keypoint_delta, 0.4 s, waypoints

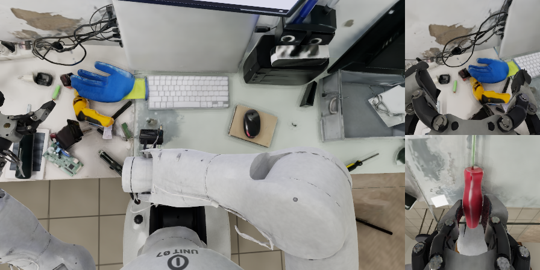R -60 738 -41, 0 100 0, 100 0 0, 30. L -348 533 147, 25 26 93, 97 -3 -26, 116. Camera 757, 12 99 10, 99 -12 0

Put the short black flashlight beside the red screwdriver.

R520452501482498503513500500 L504498503510541445591537482
